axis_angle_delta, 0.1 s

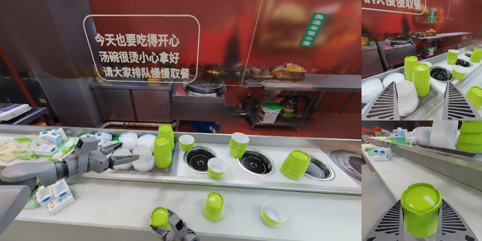R 401 116 -64, 61 61 -50, 71 -71 0, 90. L 548 258 256, 72 -59 -37, -63 -78 1, 119. Base. Camera 59 23 734, 84 -1 -54, -1 -100 0

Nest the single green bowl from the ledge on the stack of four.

right position: 0.0 0.0 0.0; gripper: 7.5
left position: -1.6 2.1 1.0; rotation: 0.49 -0.17 -0.85 0.6; gripper: 12.0
base: 0.0 0.0 0.0
